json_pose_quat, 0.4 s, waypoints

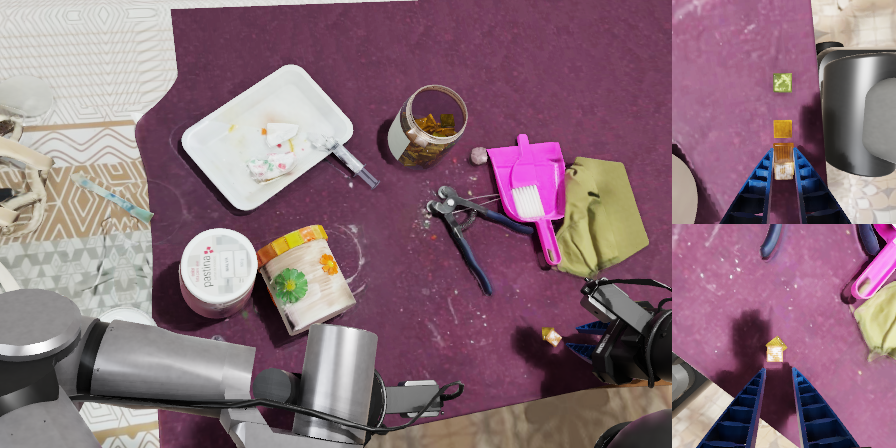R 237 -318 51, 18 19 -96, 76 -65 1, 26. L 164 31 34, 1 -26 -97, -100 -2 0, 18. Camera 156 190 859, 30 -18 -94, -5 -98 17
{"right": {"position": [0.237, -0.318, 0.051], "rotation": [0.050, -0.901, -0.413, -0.124], "gripper": 0.026}, "left": {"position": [0.164, 0.031, 0.034], "rotation": [0.092, 0.709, -0.693, 0.094], "gripper": 0.018}}

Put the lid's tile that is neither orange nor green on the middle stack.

{"right": {"position": [0.238, -0.310, 0.023], "rotation": [0.052, -0.906, -0.401, -0.123], "gripper": 0.027}, "left": {"position": [0.164, 0.013, 0.021], "rotation": [0.091, 0.708, -0.694, 0.094], "gripper": 0.011}}
